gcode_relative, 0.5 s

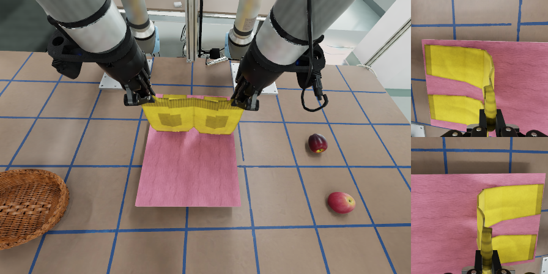R 511 -93 381, -22 13 -97, -98 0 22, 11. L 516 125 380, -22 -13 -97, 98 1 -22, 11. Camera 812 22 706, -50 6 -87, 2 100 6

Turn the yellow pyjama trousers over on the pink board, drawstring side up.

T1 G91 G1 X91.5 Y0.1 Z-103.9 A-0.1 B7.1 C0.2 S0.0
T2 G91 G1 X91.6 Y0.4 Z-103.5 A-0.1 B7.2 C0.0 S0.4
